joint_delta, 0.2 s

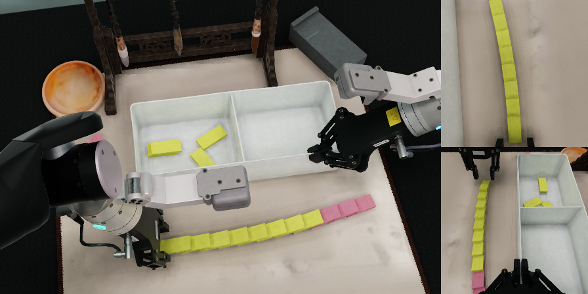R joints 68 40 -93 -54 47 -10 62, 490 -141 69, 0 76 -64, 100 0 0, 2. L joints -82 32 110 -88 -36 40 -41, 403 84 33, -1 -26 -97, -100 4 0, 35. Camera 161 35 804, 44 -6 -90, -13 -99 0

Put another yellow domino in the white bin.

R500500500500500500500498 L510491501511500497506501
